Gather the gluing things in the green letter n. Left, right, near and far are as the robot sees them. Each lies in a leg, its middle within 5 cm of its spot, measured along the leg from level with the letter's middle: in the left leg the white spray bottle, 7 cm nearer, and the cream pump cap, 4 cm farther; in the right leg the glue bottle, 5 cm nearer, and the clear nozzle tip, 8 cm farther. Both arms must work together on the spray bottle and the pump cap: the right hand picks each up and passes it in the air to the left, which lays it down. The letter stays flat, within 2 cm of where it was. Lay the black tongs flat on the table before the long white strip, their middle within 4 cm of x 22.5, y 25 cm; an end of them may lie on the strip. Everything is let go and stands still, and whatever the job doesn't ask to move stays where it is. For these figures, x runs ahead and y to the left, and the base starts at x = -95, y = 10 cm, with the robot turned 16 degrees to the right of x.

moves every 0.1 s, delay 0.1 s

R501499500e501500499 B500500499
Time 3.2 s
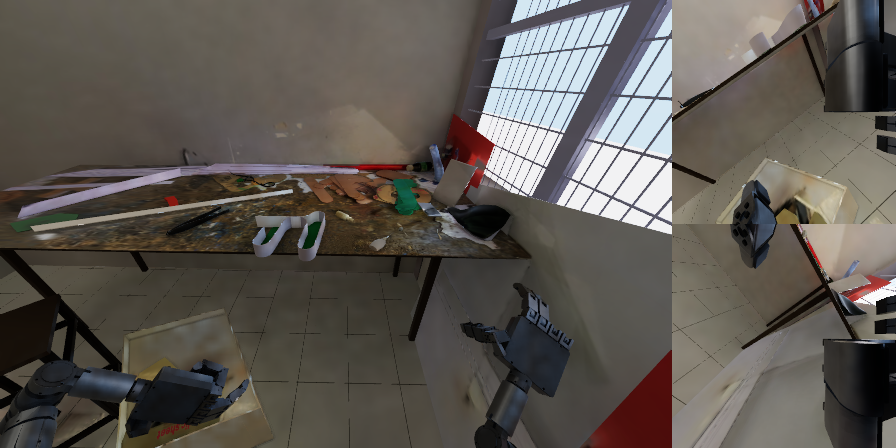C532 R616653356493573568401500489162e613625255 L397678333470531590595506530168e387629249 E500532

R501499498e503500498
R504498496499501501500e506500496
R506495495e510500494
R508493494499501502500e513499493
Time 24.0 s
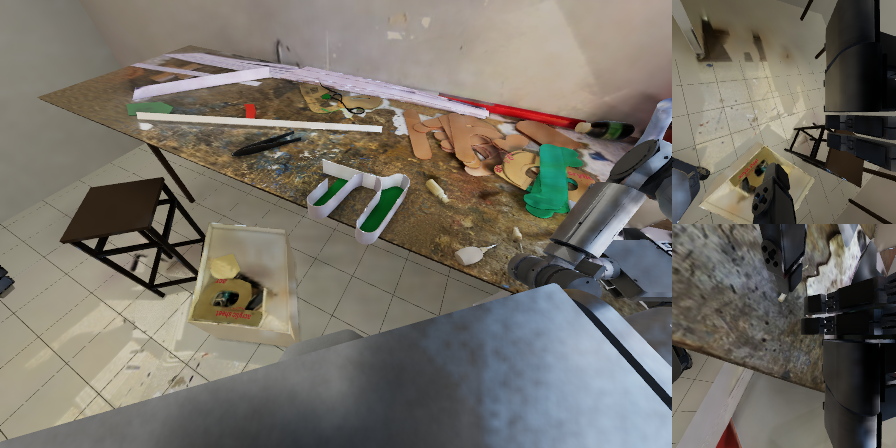C553 R664637304514599498430511570032e627561320 L311617295492599493400492505084e333558199 E486552

R499503500
hold
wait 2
R500502500
R499505501500499500500
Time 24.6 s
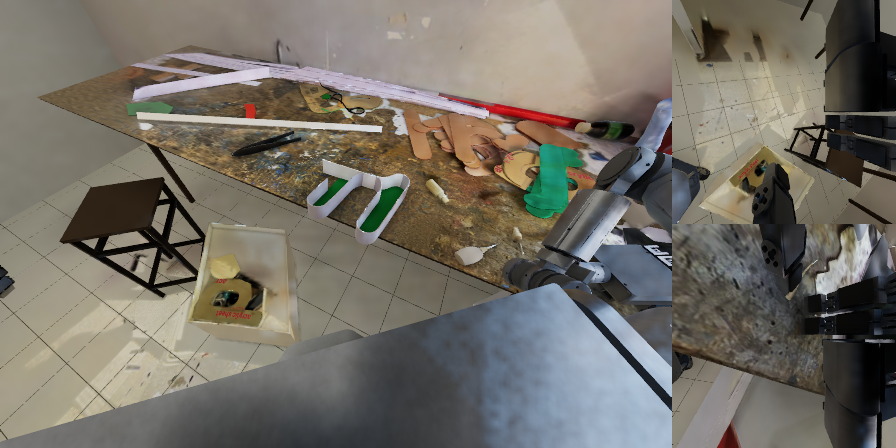C553 R664638304514599498429512570032e625564321 L311617295492599493400492505084e333558199 E486552

R499505501
R500504500
R500504500
R500504500
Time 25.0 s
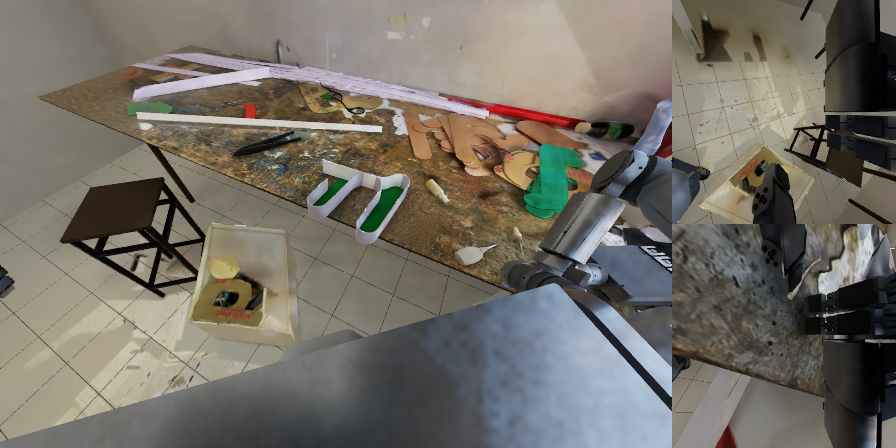C553 R664640305515599498429512569031e624565321 L311617295492599493400492505084e333558199 E486552

R500504500500500500485
R500500500500500500485 B500500500
R500500500
R500503500
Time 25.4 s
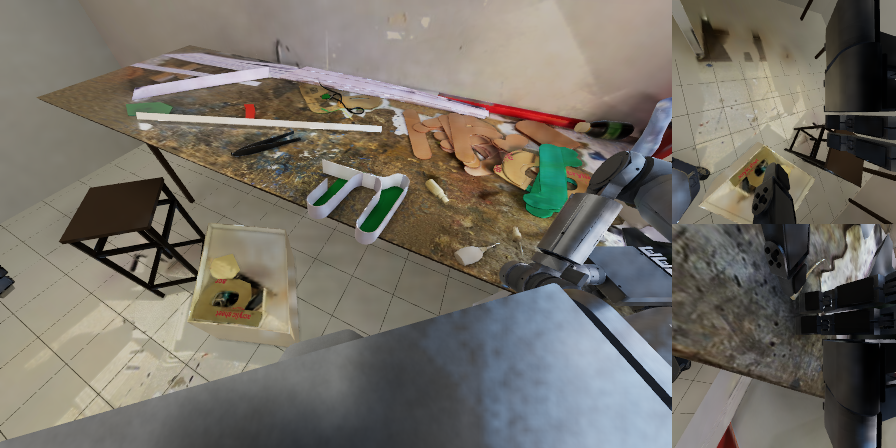C553 R664640305515599498429512569017e624566321 L311617295492599493400492505084e333558199 E486552

hold
hold
hold
R500499500500500501500
hold
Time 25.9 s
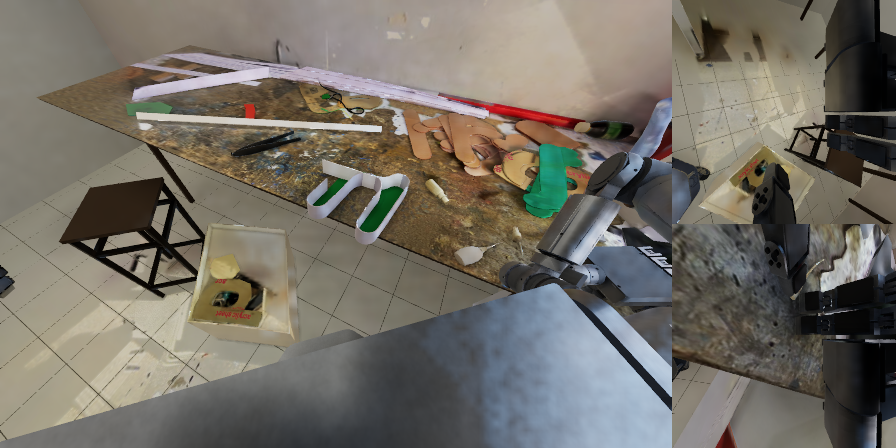C553 R663641305514599498428512569017e624566321 L311617295492599493400492505084e333558199 E486552

R500499500
R500493500
R500487500
R500486500
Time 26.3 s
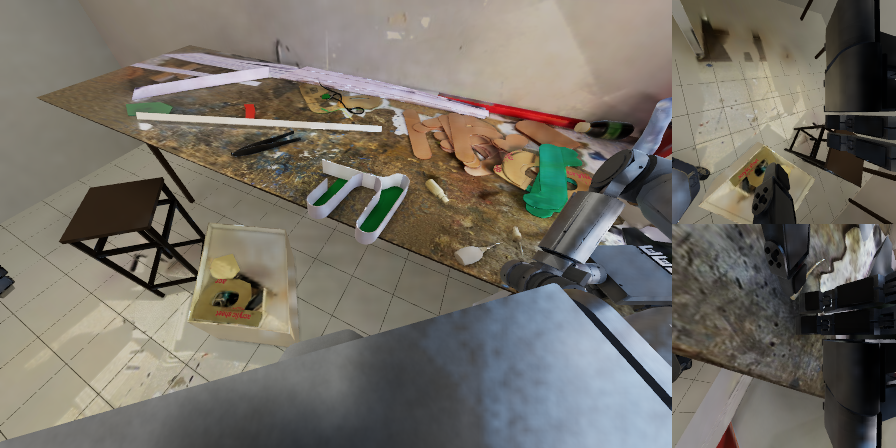C553 R663639305514599498428511569017e625564321 L311617295492599493400492505084e333558199 E486552

R499487500
R499486500
R500486500e500483499
R500487500e499483499
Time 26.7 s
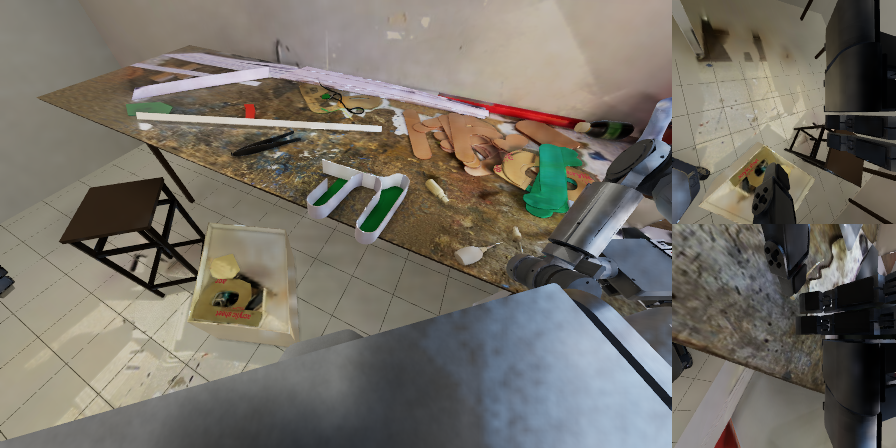C553 R663633305514599498429512569017e626559320 L311617295492599493400492505084e333558199 E486552

R499486501
R500486500
R500486500
R500486500
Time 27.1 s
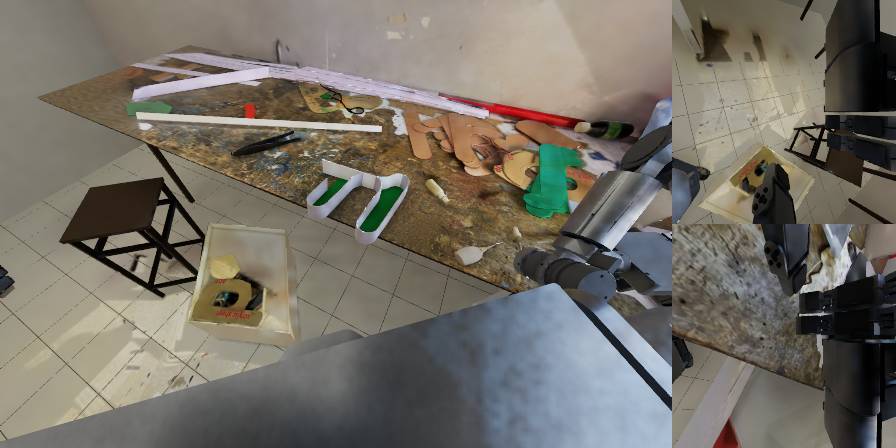C553 R663626305514599498428511569017e627552320 L311617295492599493400492505084e333558199 E486552

R500487500e500482497
R499487500e498482497
R499486501
R500492500
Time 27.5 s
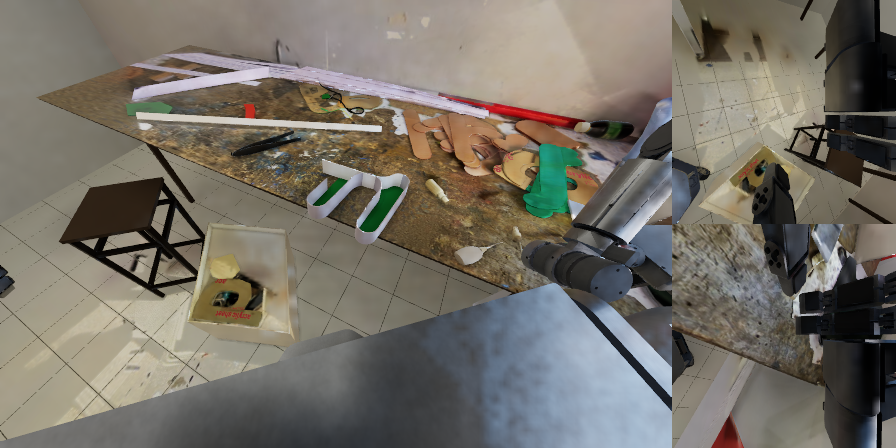C553 R663620306514599498428512569017e627547319 L311617295492599493400492505084e333558199 E486552

Re490489501
Re490492502
hold
hold
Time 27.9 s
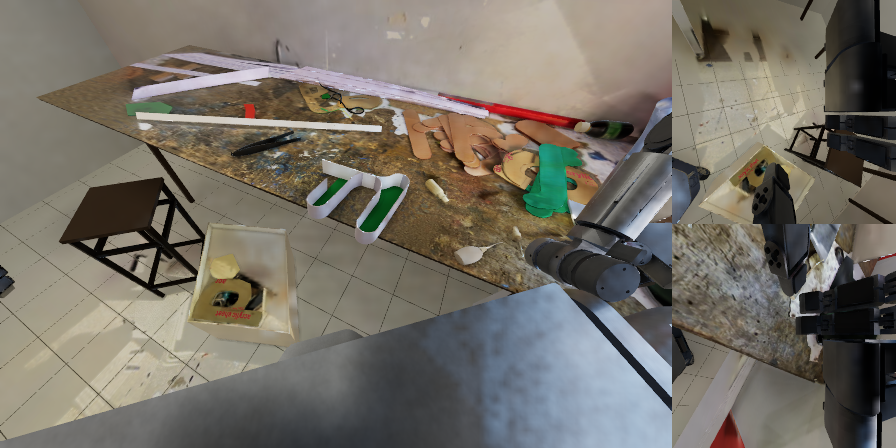C553 R663619305514599497429512569017e625544319 L311617295492599493400492505084e333558199 E486552

hold
hold
hold
R499501502500499501500e501499499
R498503508502498502500e499499500
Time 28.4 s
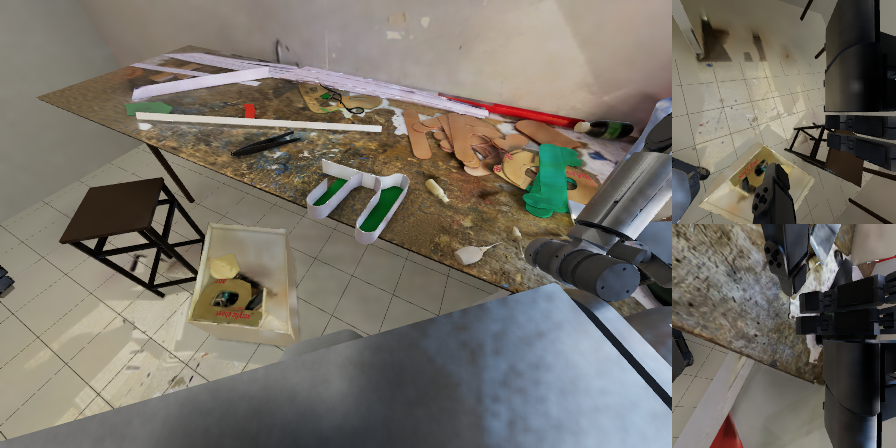C553 R663619306514599498428511568017e625544319 L311617295492599493400492505084e333558199 E486552

R496504515504496502500e496498501
R493505523505494502500e494499502
R491507531506492503500e493498502
R488507539508490504500e492496502
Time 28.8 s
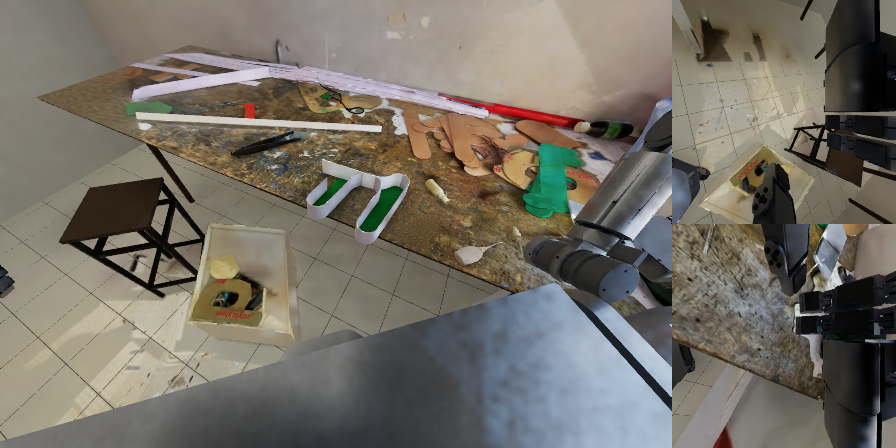C553 R660622315510599506422503562017e623543319 L311617295492599493400492505084e333558199 E486552

R484506546509489504500e490496502
R479504551509486504500e488495502
R474502557510484505500e487494502
R469499561510482505500e486493501
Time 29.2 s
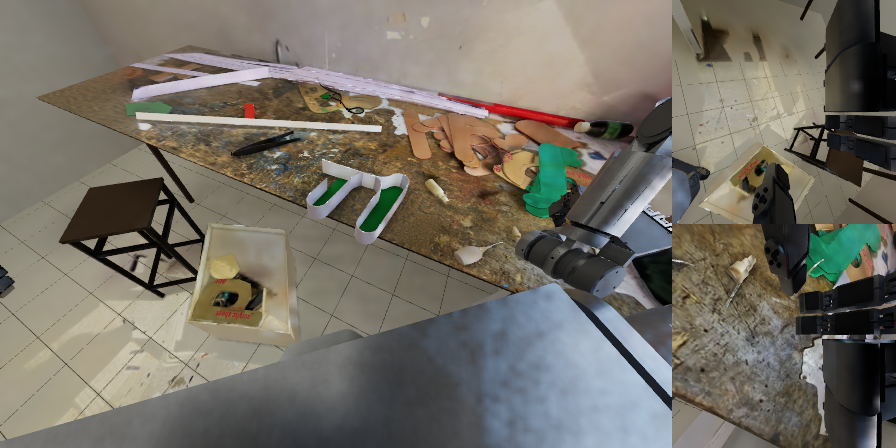C553 R652624338499598522411490545017e618541320 L311617295492599493400492505084e333558199 E486552

R462494563511479504500e484493501
R455490564511477503500e483493501
R448486563510475502500e483492500
R440482560509473502500e482490499
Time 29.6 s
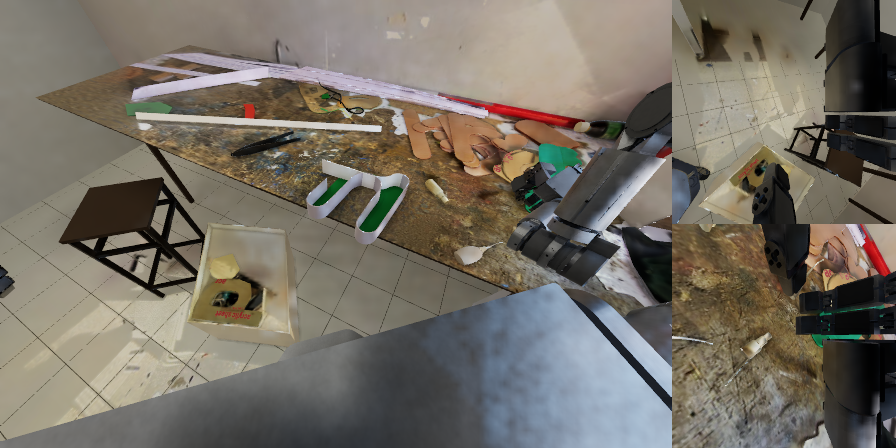C553 R635621362486593533403481514018e612538320 L311617295492599493400492505084e333558199 E486552

R435479555508472500500e481490498
R429476548508470497500e481491498
R425474540508469495500e480491497
R422475530507468493500e480490496
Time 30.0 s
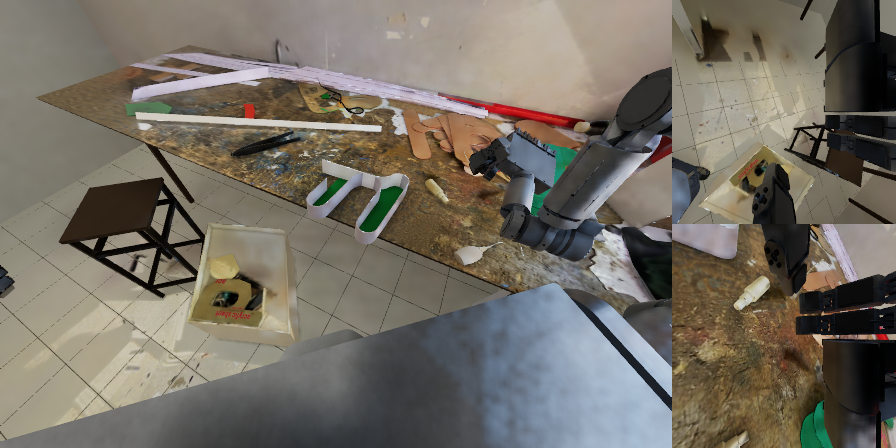C553 R601610387471589534409484463018e603534319 L311617295492599493400492505084e333558199 E486552

R421476521506468491500e480489495
R423479511506468488500e480489494
R426483502506468485500e480490493
R432488494506469483500e480490492
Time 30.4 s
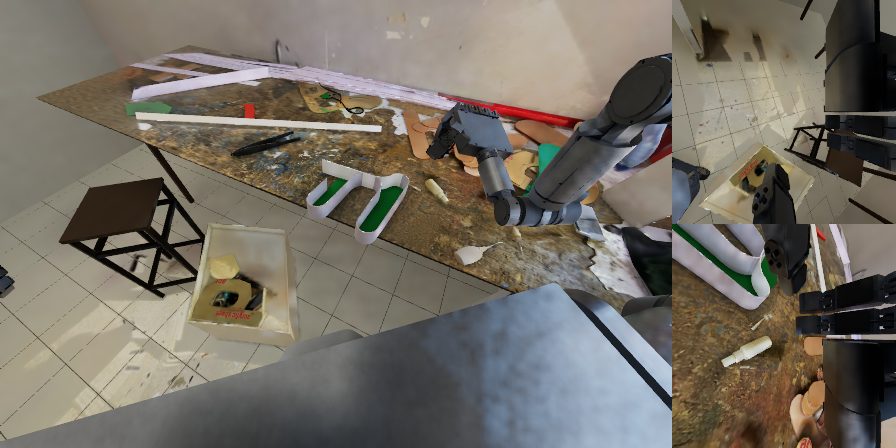C553 R567602393472592527437503422018e595529317 L311617295492599493400492505084e333558199 E486552

R439492488506470481500e480491491
R447498483506471479500e481491491
R458502482507473477500e482492491
R468506482508475476500e483492490
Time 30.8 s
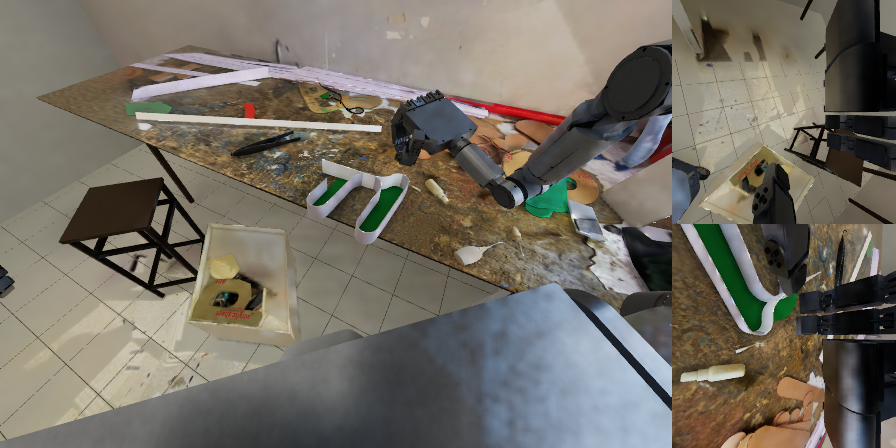C553 R543601386491596526482524405017e587525313 L311617295492599493400492505084e333558199 E486552

R476508483508476475500e483493490
R486510486508479475500e484493489
R494509490509481475500e485494489
R501508493510483475500e486494489
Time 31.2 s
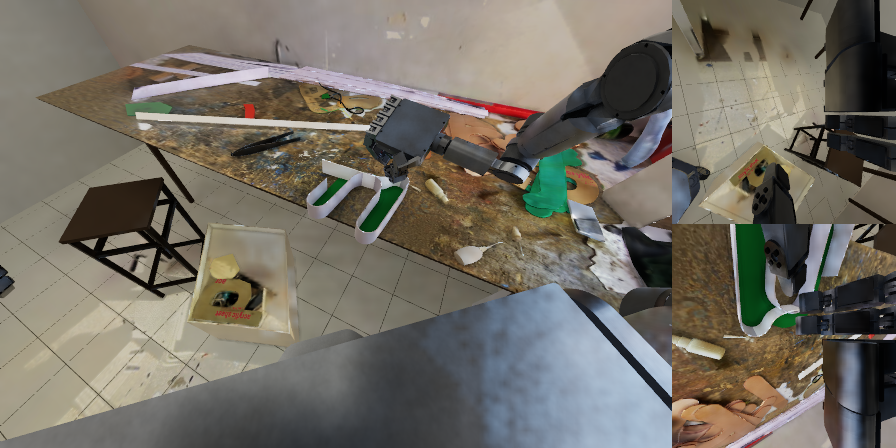C553 R537605380516591539526534409017e580522308 L311617295492599493400492505084e333558199 E486552

R506506497510485476500e488495490
R509503501509486478500e489495491
R511501504509488480500e490497491
R512499505508490481500e491497492
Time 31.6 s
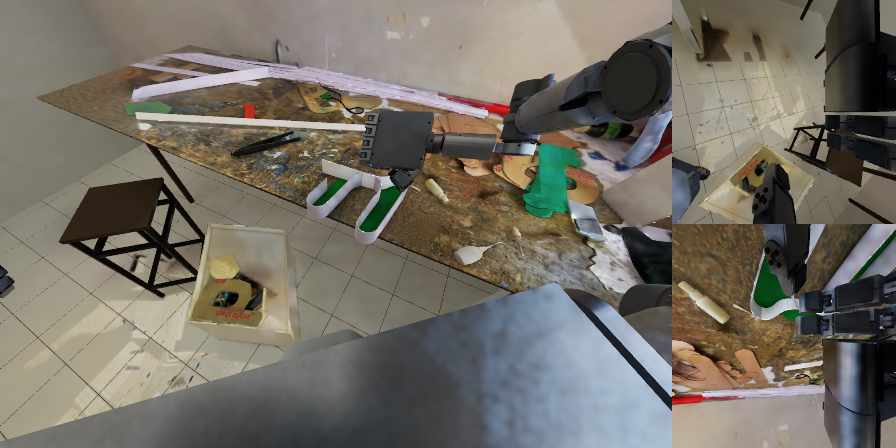C553 R540607379534577554553532421017e575520305 L311617295492599493400492505084e333558199 E486552

R512497506507492484500e492497492
R511496506507494487500e494498494
R509497506506495489500e495498495
R506497505504496492500e497499497
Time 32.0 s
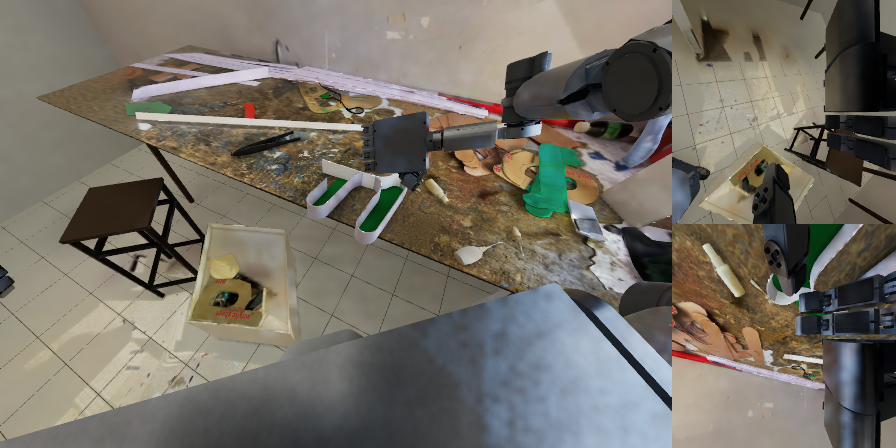C553 R545606382543560567569525432017e572519302 L311617295492599493400492505084e333558199 E486552

R503498503502498496500e498500498
Re499500499
hold
hold
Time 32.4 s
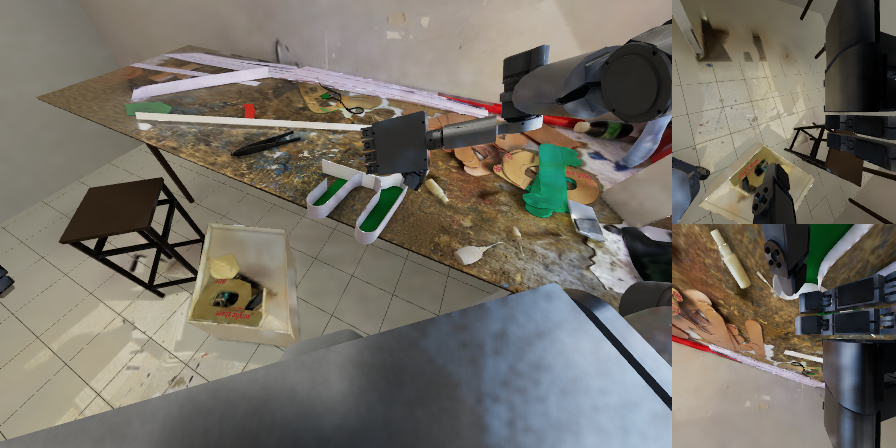C553 R546606383544557569571524434017e571519301 L311617295492599493400492505084e333558199 E486552

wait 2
R501500500500500500528
R501500500500500500528
R500500500500500500508
hold
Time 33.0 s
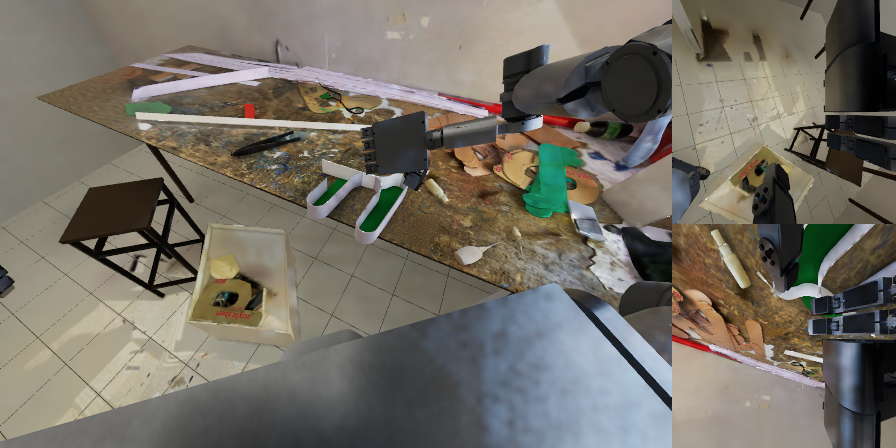C553 R546606383544557569571524434046e571519301 L311617295492599493400492505084e333558199 E486552

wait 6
R501498503501500500500e500500500
R504493510504498498500e501502501
R507487519508496496500e502504504
R510480526511494495500e503506506
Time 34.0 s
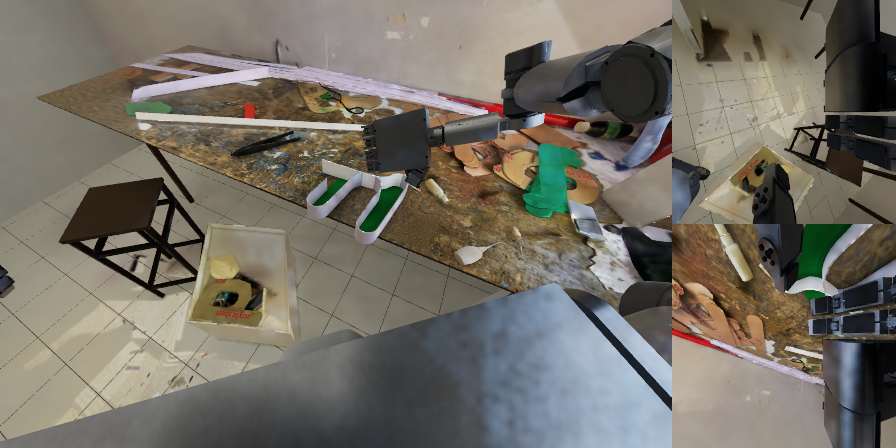C553 R548603387544551574574526438046e572520302 L311617295492599493400492505084e333558199 E486552

R512474531514491493500e504508508
R513469534517489491500e505509509
R511466533518486489500e507510510
R508466529519483486500e508511511
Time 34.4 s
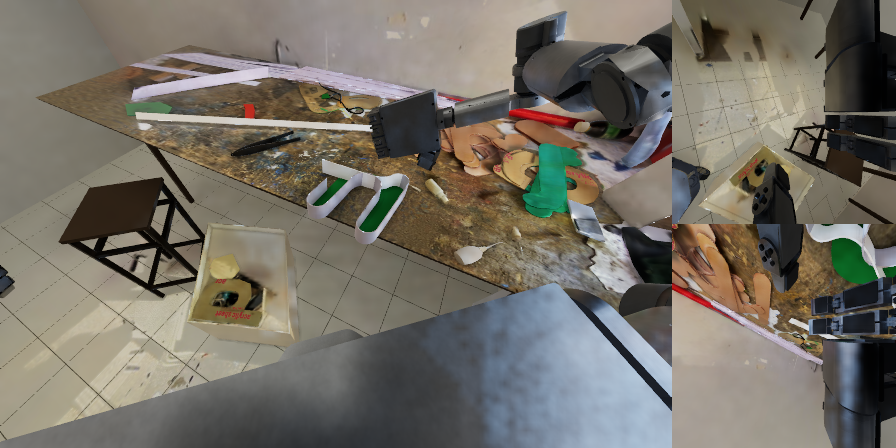C553 R552589402534525591587528460046e574523306 L311617295492599493400492505084e333558199 E486552

R504469523519480483500e508512511
R499474516518477481500e510513512
R495482507516474479500e511513512
R491495496513472476500e511513511
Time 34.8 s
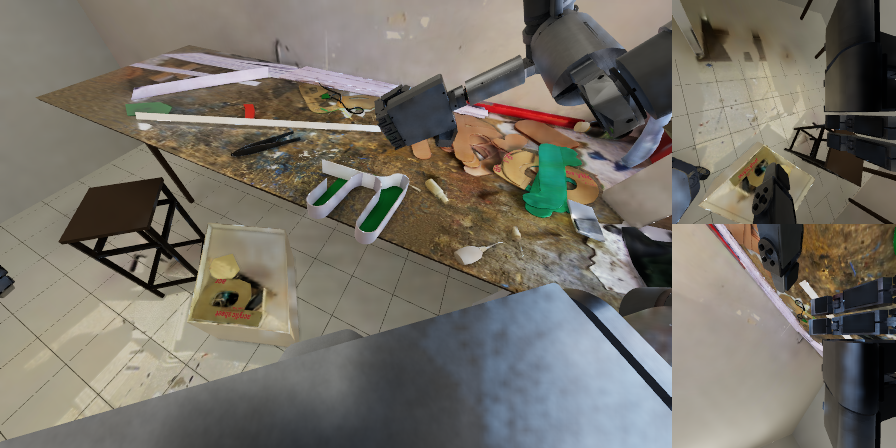C553 R552576409501492600600506499046e578529311 L311617295492599493400492505084e333558199 E486552

R490508485510469474500e512513510
R492522475505467474500e514514511
R499536466500467473500e515514511
R507547456496466472500e514513509
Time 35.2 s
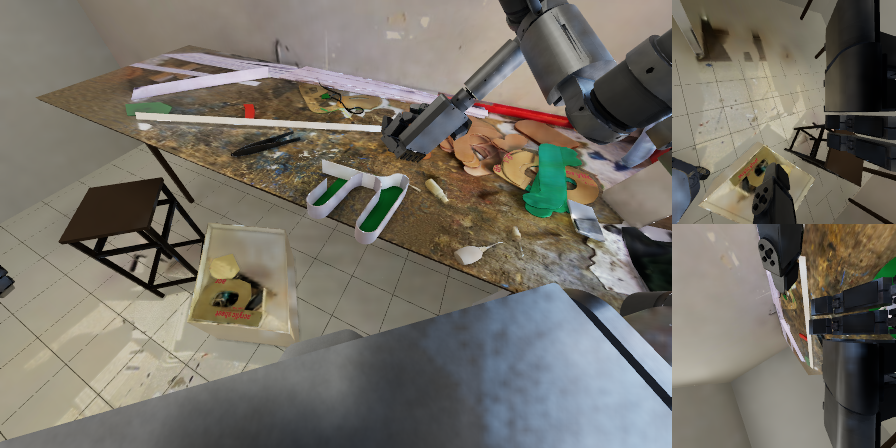C553 R548583400455491589587471541046e583534315 L311617295492599493400492505084e333558199 E486552

R518553448491466472500e513512508
R529555442487469473500e513511507
R540554437483470473500e511509506
R549547435480473475500e511507505
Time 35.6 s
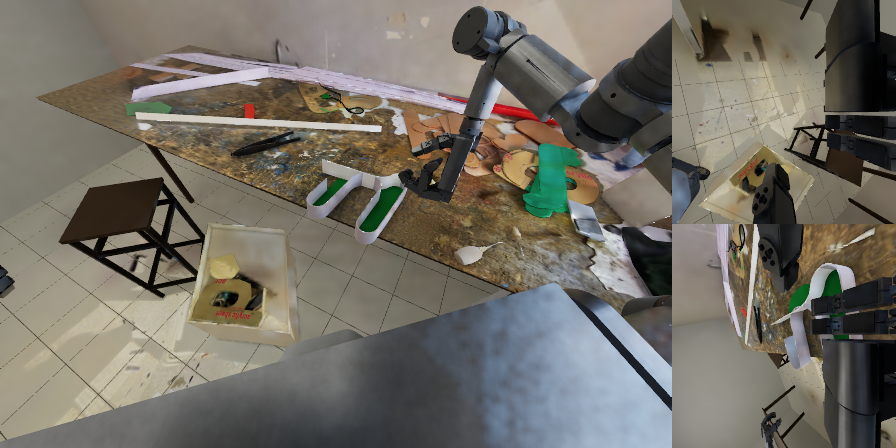C553 R560609373420535548531455584046e590539318 L311617295492599493400492505084e333558199 E486552

R556537435478477477500e511506504
R560527439478481478500e510507503
R558516443478483481500e509506503
R553507448478486483500e507506502
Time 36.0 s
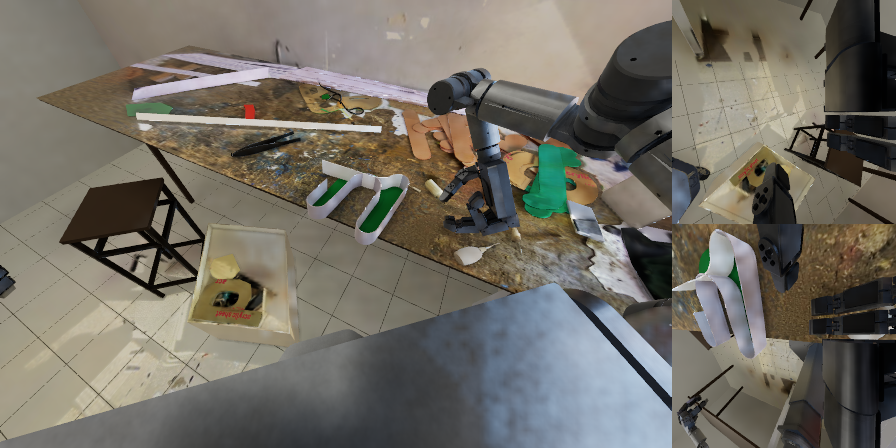C553 R584622345428570505491484598046e595543320 L311618295492599493400492505083e333558199 E486552

R546501457481490485500e505505502
R536498467485493489500e505503501
R526496476489495492500e504502500
R514497487494497496500e502501500
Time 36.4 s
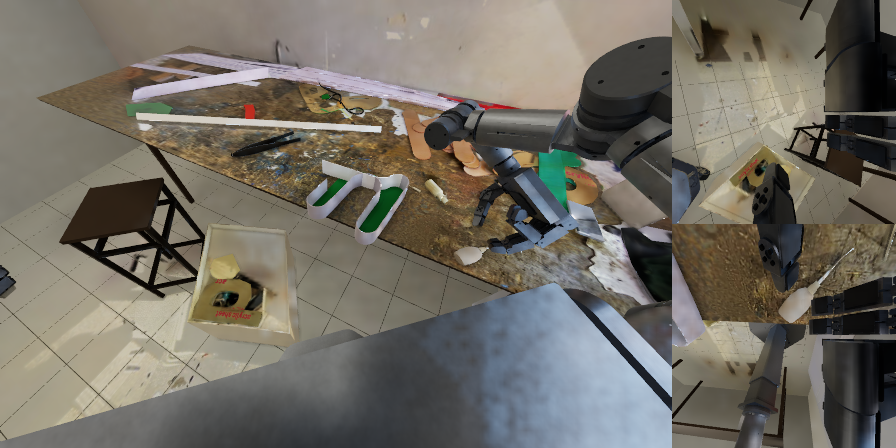C553 R600621330443579479478510597046e597544321 L311618295492599493400492505083e333558199 E486552

R505499496e501500500
hold
hold
hold
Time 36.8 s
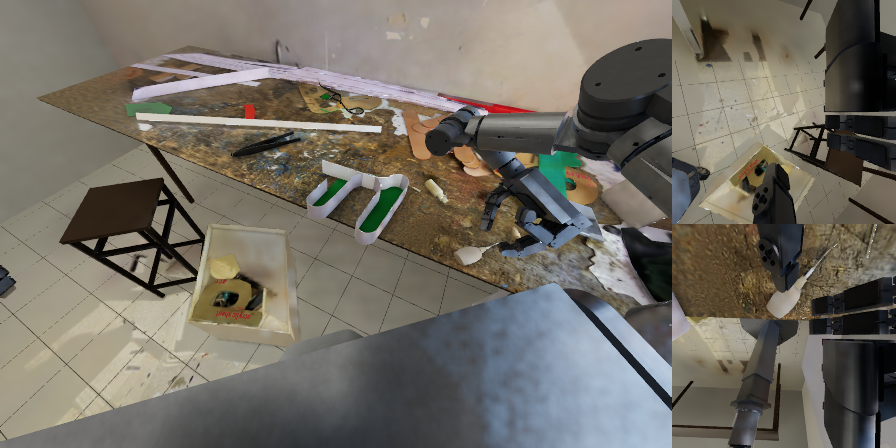C553 R602621329444580477478513597046e597546321 L311618295492599493400492505083e333558199 E486552

hold
R499514499e497509502
R498540498500501500500e491524504
R499544496e490528504
R500521498e495514502
R501504499
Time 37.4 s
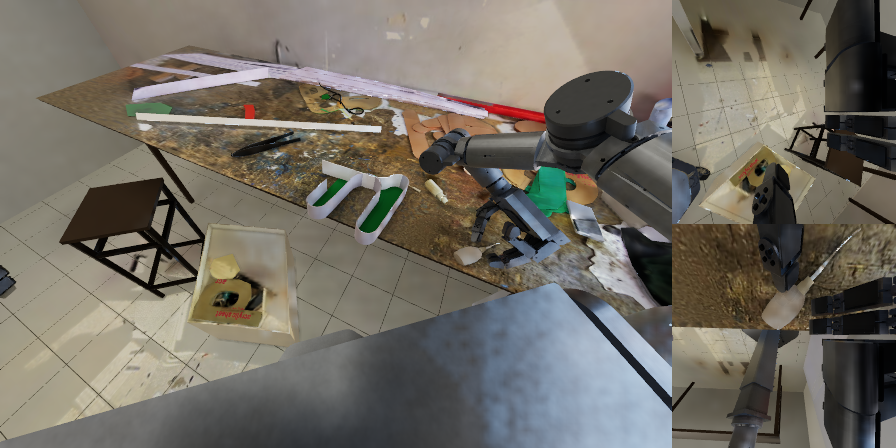C553 R601635328443579477479513597046e595552322 L311618295492599493400492505083e333558199 E486552

hold
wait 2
R500503500
R500507501
R500507499500500499491
